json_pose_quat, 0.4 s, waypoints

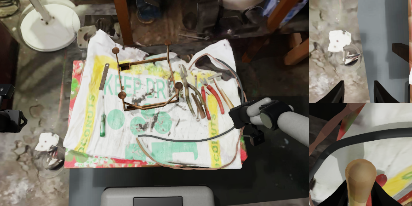R 442 -295 48, 35 7 -94, -40 91 -8, 22. L 400 454 132, 27 -1 -96, -6 -100 0, 29. Camera 183 13 833, 37 -1 -93, -2 -100 0
{"right": {"position": [0.442, -0.295, 0.048], "rotation": [0.179, -0.206, 0.962, -0.003], "gripper": 0.022}, "left": {"position": [0.400, 0.454, 0.132], "rotation": [0.003, 0.990, -0.031, 0.134], "gripper": 0.029}}

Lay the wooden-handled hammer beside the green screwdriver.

{"right": {"position": [0.431, -0.296, 0.070], "rotation": [0.178, -0.203, 0.963, -0.009], "gripper": 0.000}, "left": {"rotation": [0.003, 0.991, -0.031, 0.134], "gripper": 0.030}}
